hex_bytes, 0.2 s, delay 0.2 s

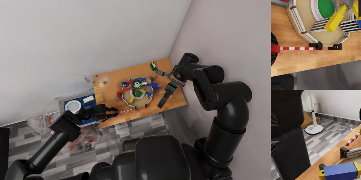R 142 755 150, -47 50 -73, 36 86 36, 24. L -137 838 120, 69 70 16, 22 0 -97, 12. Camera 908, -1 95 31, 100 1 0

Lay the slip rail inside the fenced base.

800800800800800800BED7EF7CE87E7D97E280DFFF
